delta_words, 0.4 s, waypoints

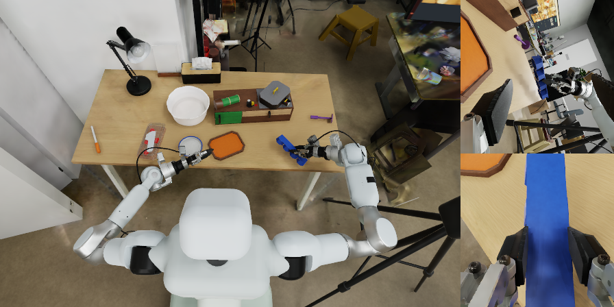R 329 1166 696, -70 57 43, 65 26 72, 36. L -72 1116 649, 89 -2 45, 13 -95 -29, 68. Camera 1243, 1 87 50, 100 -2 0

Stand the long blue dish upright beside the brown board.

R left 116 up 25 near 14 tipnear 6 cw 15 tipleft 28 close 36 L right 33 up 10 near 17 tipnear 3 cw 4 tipright 10 open 1
